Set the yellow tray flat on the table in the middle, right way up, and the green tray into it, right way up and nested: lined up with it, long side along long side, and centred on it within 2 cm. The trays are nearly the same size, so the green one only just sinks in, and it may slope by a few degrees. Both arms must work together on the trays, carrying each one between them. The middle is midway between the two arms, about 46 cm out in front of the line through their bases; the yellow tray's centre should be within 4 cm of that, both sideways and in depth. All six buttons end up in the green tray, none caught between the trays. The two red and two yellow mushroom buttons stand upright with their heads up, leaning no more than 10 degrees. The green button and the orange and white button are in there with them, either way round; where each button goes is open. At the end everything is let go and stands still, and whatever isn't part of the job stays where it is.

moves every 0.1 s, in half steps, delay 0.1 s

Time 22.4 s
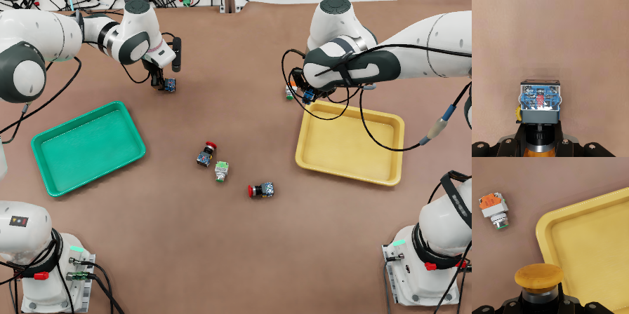C564 R555758427499600498583500444029e610630341 L426789461499600499502499400039e373659376

R577578664501550499490 L501502501501500499522
R573574663504550499490 L501480501501500499509
R573572663504552499490 L501458501
R563576645504546499490 L506428491500496500500
R553580629503540497490 L508402480499490501500
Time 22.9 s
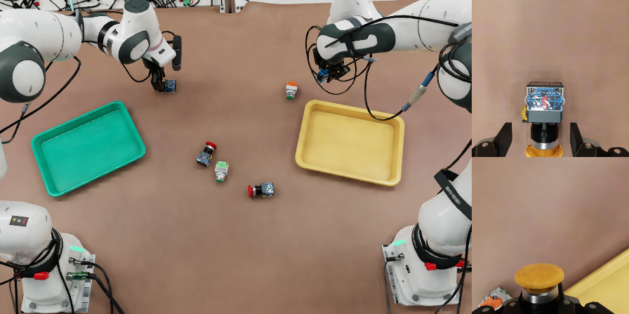C564 R572771455499600498561499421029e611642361 L428786462501600500502500400061e373657375

R530580587503526497490 L534410427492470506500
R508576552503514497490 L561426380485448510500
R493562527504508499490 L583452340482432516507
R489548514506504497490 L595470319480426520507
R492524511506502497490 L596478315482424521509
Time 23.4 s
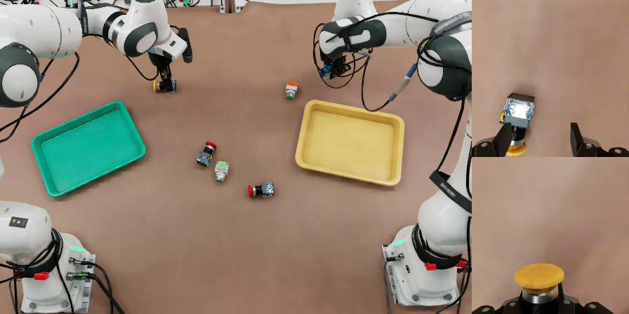C564 R576786465498600497552499415029e610652372 L441775447498600492529493405069e377651369

R493508510506502497490 L588478321483424523500
R493498510506502497490 L581476328486422526506
R493494510506502497490 L575474333486422528500
R493496507506502497490 L574474338488422530506
R494498506506502497490 L574474341489424531500
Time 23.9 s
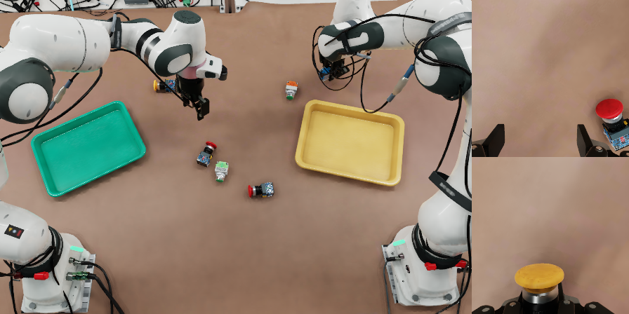C564 R576787466498600498552499415029e610654374 L462773415492597479570491429075e388648362

R494498503 L558476369492436526500
R494498500 L544478398495448523500
L518480442496466516500
L498482473497478511500
R503500497 L487484490499486507500
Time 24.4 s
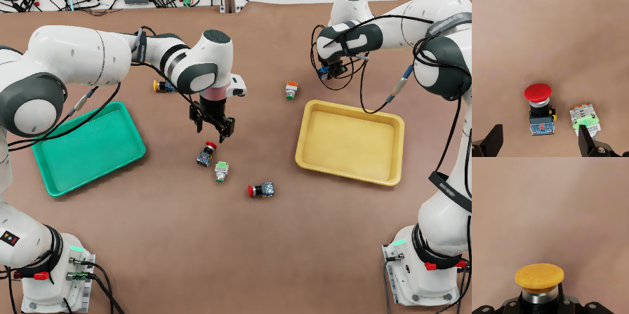C564 R575787467500600500552500414029e609654374 L473771397488595473587497451077e394648357

R504500496 L484486496499490507500
R504500496 L487486493499492507500
R504500496 L490486490500492506500
R504500496 L494486492499494504500
R503500497 L496488493
